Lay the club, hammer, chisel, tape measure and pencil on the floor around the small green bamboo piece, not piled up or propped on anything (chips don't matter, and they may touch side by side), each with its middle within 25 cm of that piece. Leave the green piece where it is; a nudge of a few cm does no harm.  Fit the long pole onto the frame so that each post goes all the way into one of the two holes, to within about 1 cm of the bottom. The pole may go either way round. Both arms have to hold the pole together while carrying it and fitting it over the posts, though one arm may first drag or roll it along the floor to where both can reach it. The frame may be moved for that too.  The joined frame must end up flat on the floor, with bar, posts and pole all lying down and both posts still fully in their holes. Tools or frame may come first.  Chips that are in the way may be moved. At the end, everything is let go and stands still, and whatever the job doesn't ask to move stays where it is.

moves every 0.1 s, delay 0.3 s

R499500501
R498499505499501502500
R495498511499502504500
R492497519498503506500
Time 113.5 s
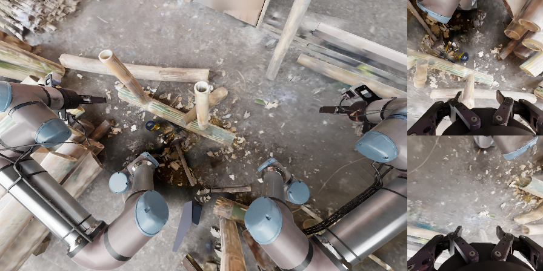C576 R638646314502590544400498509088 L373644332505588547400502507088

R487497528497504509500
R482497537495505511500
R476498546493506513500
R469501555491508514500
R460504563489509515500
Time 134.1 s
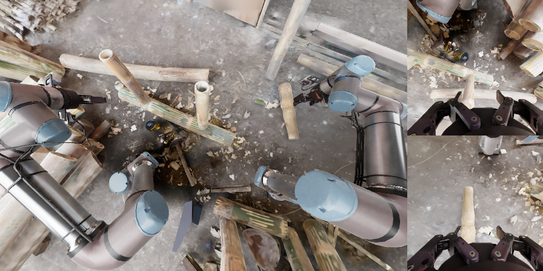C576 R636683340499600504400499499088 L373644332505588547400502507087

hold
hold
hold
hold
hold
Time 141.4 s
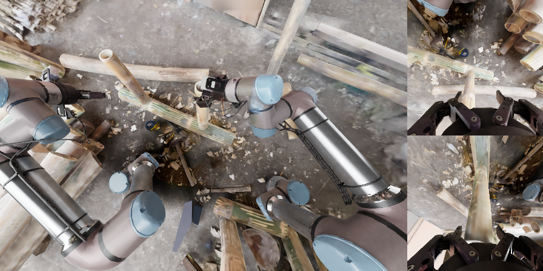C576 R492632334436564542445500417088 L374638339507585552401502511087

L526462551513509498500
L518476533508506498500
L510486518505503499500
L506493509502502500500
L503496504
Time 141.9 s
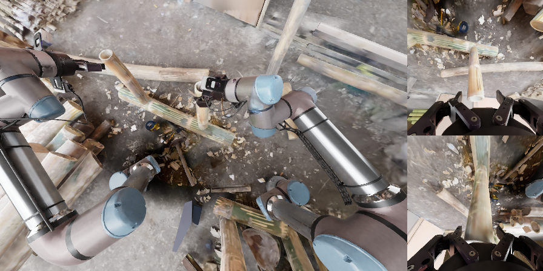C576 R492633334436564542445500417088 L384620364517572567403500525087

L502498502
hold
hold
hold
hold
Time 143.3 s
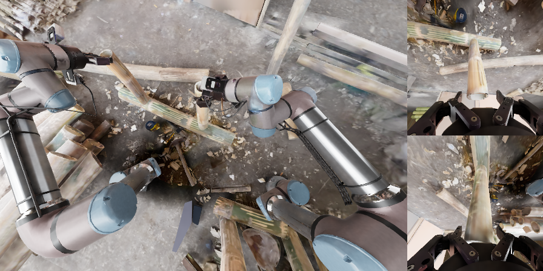C576 R492633334436564542445500417088 L387629377518571568404499527087

L502505503
L501503501
hold
hold
L499499499
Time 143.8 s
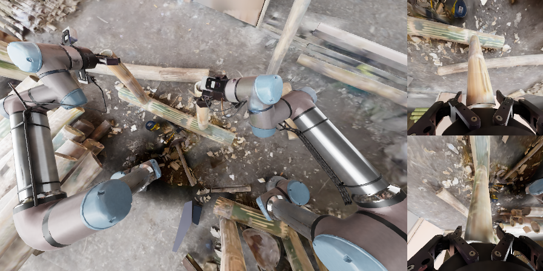C576 R492633334436565542445500417088 L389633380518571568404499527087

L499498499
L499498499
L499498499
L499498499
L500498499
L500498500
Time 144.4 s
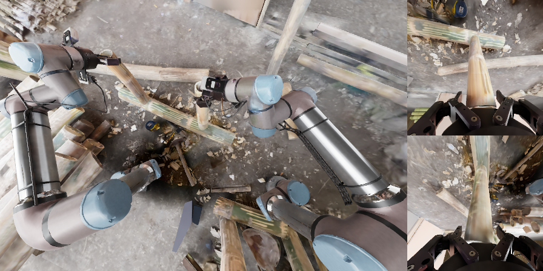C576 R492633334436565542445500417088 L389634380519571568404500527087

hold
hold
hold
hold
R500500500500500500460 L500501500500500499460
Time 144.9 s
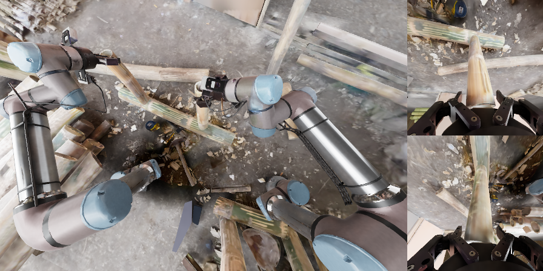C576 R492633334436565542445500417088 L389633380519571568404500527087

R500500500500500500460 L500501500500500499460
R500500500500500500460 L500501500500500499460
hold
R500500500500500500460 L500502500500500500460
R500500500500500500460 L501502500500500500460
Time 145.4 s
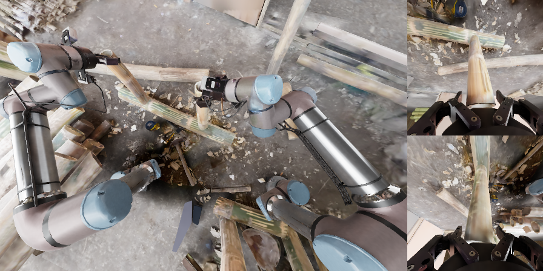C576 R492633334436564542445500417082 L389633380519571568404500527081

R500500500500500500460 L501502500500500500460
R500500500500500500460 L501502500500500500460
hold
hold
hold
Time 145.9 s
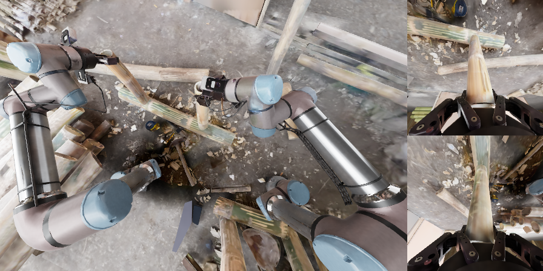C576 R492633334436565542445500417066 L389633380519570568404500526064

hold
R508487500500499500490 L507489496
R516474500500498500490 L514476493499498500490
R522474500 L519477491
R525476500501497500490 L522477490
R526484500501497500490 L522483490501497501490
R525491500501497500490 L522490490501497501490
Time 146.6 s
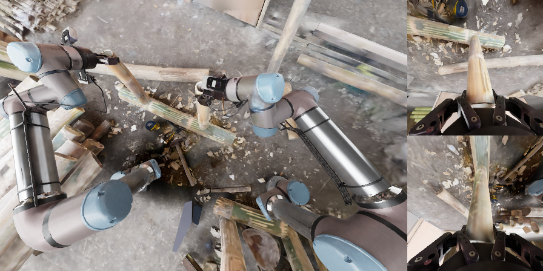C576 R494630334436565541445499416065 L391631379519571568403501526064

R525494500501497501490 L522493490501497501490
R525497500500497501490 L522495490501497501490
R525498500500497501490 L522496490
R520498500 L517496492
R519498500 L517496492501498500490
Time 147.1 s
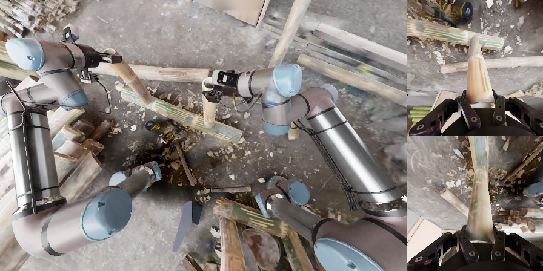C576 R501627334435565540448500415065 L397628377517571568403501523064

R520498500500498500490 L518497492
R522499500500497500490 L519497491501498500490
R524499500 L521497490
R524499500 L522497490501497500490
R525499500500497500490 L522496490
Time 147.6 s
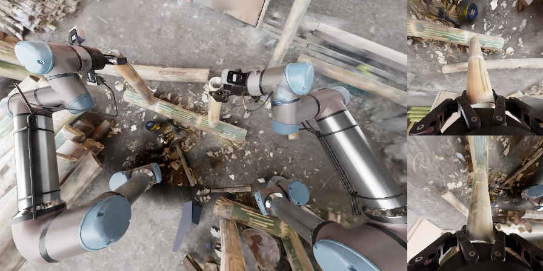C576 R508627334434565538450500414065 L402628374515572568402501521064

R525499500 L522496490501497501490
R520499500 L517496492
R519499500500497500490 L517496492
R520499500 L518497491501498500490
R521499500 L519497491
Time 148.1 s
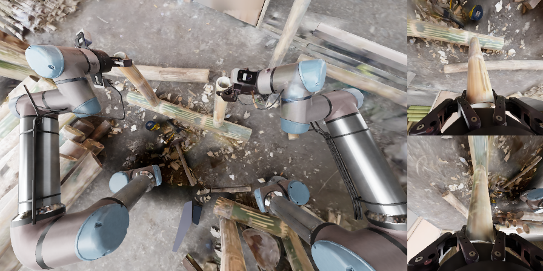C576 R515627334433565536452499412065 L408629371513572569402501518064

R523499500501497500490 L521497490501497500490
R524499500501497500490 L522497490
R525499500501497500490 L522497490501497501490
R525499500500497501490 L522496489501497501490
R519499500 L517496492
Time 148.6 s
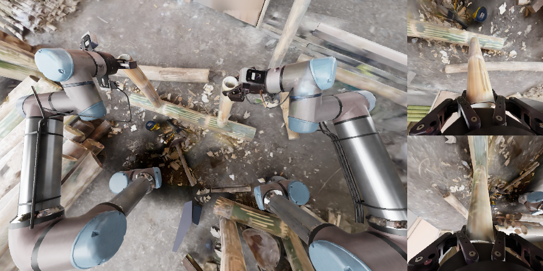C576 R521627334433565534454499411065 L413629369512572569401501516064

R519499499 L517496492
R519498499500498501490 L517497492501498500490
R521498500500497500490 L519497491
R523499500 L521497490501497500490
R523499500500497500490 L521497490
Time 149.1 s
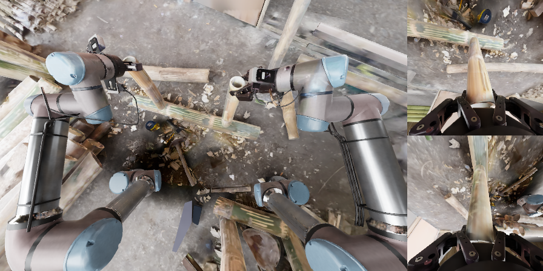C576 R528627334432565533456499410065 L419629366510572569401501513064

R523498500 L520496490501497500490
R521498500501498500490 L519496491
R518498500 L517497492
R517499501501498500490 L515498493
R515500501 L514498494501498500490
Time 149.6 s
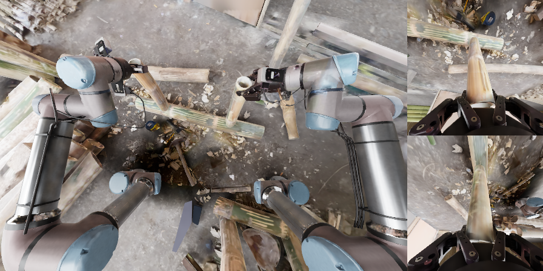C576 R535627334431565530459499409065 L426629363508572569401501510064

R514501501 L513499495
R513501501500498500490 L512500495
R512501501 L511500496
R510501500 L510501496
R509501500 L509500496
